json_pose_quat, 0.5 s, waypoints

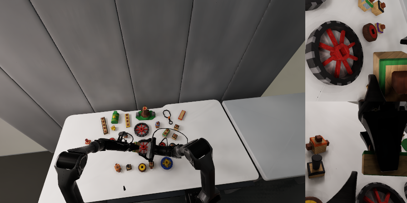R 306 5 120, 35 88 -34, 93 -26 27, 77. L 322 45 109, 9 -82 -57, -39 -55 74, 31. Camera -75 -47 1007, 65 -4 -76, -9 -100 -3
{"right": {"position": [0.306, 0.005, 0.120], "rotation": [0.251, -0.601, -0.554, -0.518], "gripper": 0.077}, "left": {"position": [0.322, 0.045, 0.109], "rotation": [0.445, 0.872, -0.157, 0.131], "gripper": 0.031}}

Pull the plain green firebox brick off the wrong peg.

{"right": {"position": [0.306, 0.004, 0.126], "rotation": [0.249, -0.595, -0.558, -0.523]}, "left": {"position": [0.331, 0.072, 0.094], "rotation": [0.361, 0.906, -0.188, 0.115], "gripper": 0.000}}
